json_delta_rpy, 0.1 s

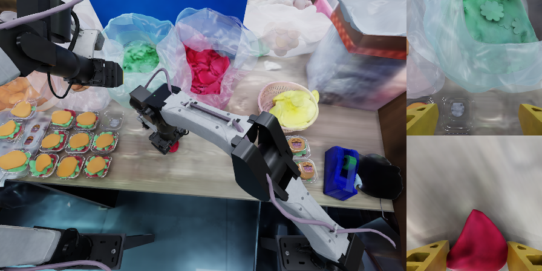R 316 109 13, 6 9 -99, 80 -60 0, 45. L 426 274 202, 57 -3 -82, -5 -100 0, 67. Camera 53 -3 569, 46 0 -89, 1 -100 1

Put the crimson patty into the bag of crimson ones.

{"right": {"position": {"x": -1.0, "y": -0.9, "z": 14.3}, "rotation": {"roll": 0.3, "pitch": -0.1, "yaw": 0.0}, "grip": 0.43}, "left": {"grip": 0.72}}
